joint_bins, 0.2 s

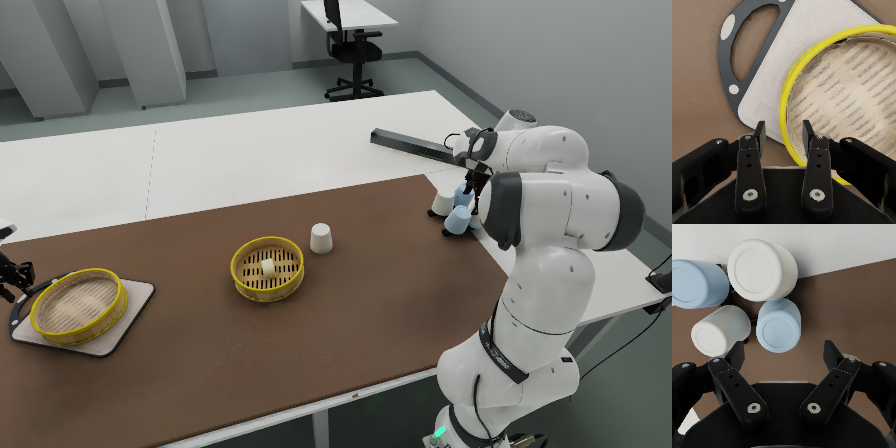R joints -13 6 -18 -117 13 131 65, 541 -685 150, 20 1 -98, -96 20 -19, 84. L joints 5 9 11 -111 -4 120 18, 556 609 126, 0 -3 -100, 8 -100 3, 39. Camera -213 -11 897, 71 -21 -68, -28 -96 0

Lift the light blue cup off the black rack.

128 129 128 130 129 126 127 245 128 128 128 128 128 128 128 117
